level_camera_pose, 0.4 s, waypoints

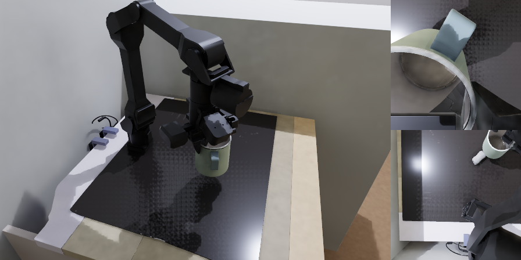R 11 432 526, -3 100 3, -84 -1 -54, 4. Camera 566, 0 58 81, 100 0 0
R503608382497600503416499446004

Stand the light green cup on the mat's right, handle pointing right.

R484612363498600504404499472000
